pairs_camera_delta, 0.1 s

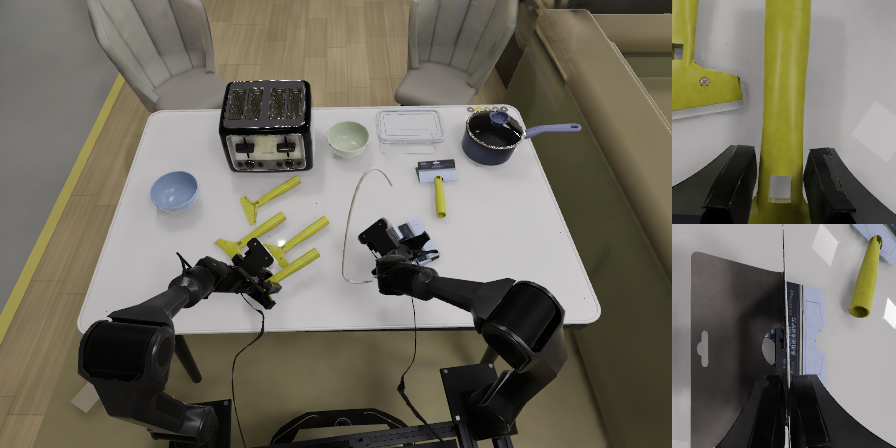R 165 57 928, 27 -17 95, 73 -61 -32, 1. L -158 140 928, 43 19 88, 61 66 -44, 23. Camera 906, 0 -54 -84

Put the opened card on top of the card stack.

R: position x=+7 y=-2 z=-4 rotation rx=+0.5 ry=+1.6 rz=+0.3 grip=-1 | L: rotation rx=+0.0 ry=+0.0 rz=+0.1 grip=-23
